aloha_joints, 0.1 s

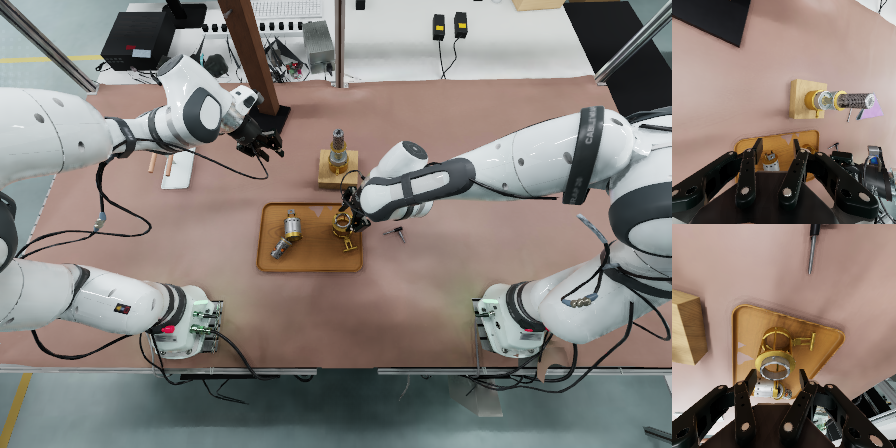R joints 31 17 29 -133 45 160 90, 269 -3 110, -17 46 -87, -95 -30 3, 70. L joints -16 -3 -13 -136 -33 140 -5, 446 220 225, 0 -41 -91, 1 -91 41, 52. Camera -53 17 935, 35 1 -94, -1 -100 -1
[-0.278, -0.057, -0.225, -2.367, -0.571, 2.444, -0.092, 0.59, 0.538, 0.292, 0.501, -2.313, 0.793, 2.799, 1.571, 0.79]

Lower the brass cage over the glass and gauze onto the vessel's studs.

[-0.278, -0.057, -0.225, -2.367, -0.571, 2.444, -0.092, 0.59, 0.528, 0.344, 0.518, -2.281, 0.817, 2.828, 1.513, 0.79]
